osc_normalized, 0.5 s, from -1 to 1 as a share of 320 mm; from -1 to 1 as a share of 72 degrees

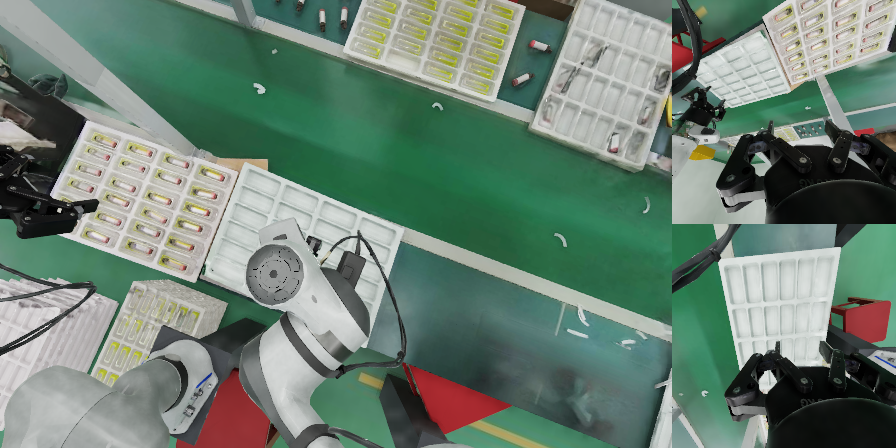R 343 141 203, 0 -1 -100, -100 5 0, 70. L 351 487 438, 44 -19 -88, 38 93 -2, 88. Camera 367 76 930, 13 6 -99, 36 -93 -1

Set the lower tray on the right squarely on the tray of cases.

done
